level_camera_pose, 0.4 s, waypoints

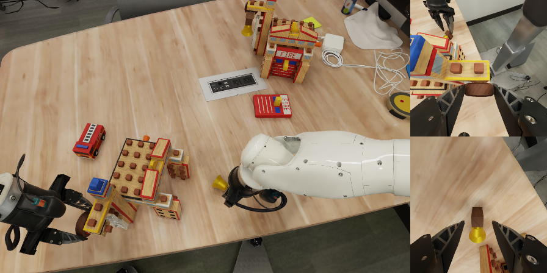R 76 689 246, -19 97 13, -59 -1 -81, 52. L -258 566 120, 50 86 -9, -18 1 -98, 51. Camera 744, 0 86 51, 100 0 0
R519672312481597513441499419052 L435641280550586491482501402051

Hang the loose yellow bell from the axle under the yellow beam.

R518680312482598512441499419052 L435641280550586491482501402011
